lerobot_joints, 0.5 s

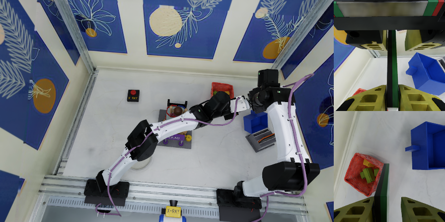R joints 2 89 95 -65 14 69, 380 -341 267, 51 -24 -83, -84 -36 -41, 23. L joints -57 133 119 0 4 26, 368 -281 255, 47 -85 -24, -84 -35 -41, 10. Camera -119 40 946, 52 2 -85, 7 -100 2
{"right_j1.pos": 1.5, "right_j2.pos": 88.7, "right_j3.pos": 95.1, "right_j4.pos": -64.6, "right_j5.pos": 14.3, "right_j6.pos": 69.0, "right_grip.pos": 25, "left_j1.pos": -57.0, "left_j2.pos": 132.9, "left_j3.pos": 119.1, "left_j4.pos": 0.0, "left_j5.pos": 3.8, "left_j6.pos": 25.9, "left_grip.pos": 10}

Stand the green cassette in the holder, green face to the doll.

{"right_j1.pos": -4.8, "right_j2.pos": 92.6, "right_j3.pos": 98.6, "right_j4.pos": -65.0, "right_j5.pos": 12.2, "right_j6.pos": 63.1, "right_grip.pos": 25, "left_j1.pos": -55.3, "left_j2.pos": 120.8, "left_j3.pos": 101.8, "left_j4.pos": 1.9, "left_j5.pos": 6.8, "left_j6.pos": 28.1, "left_grip.pos": 0}
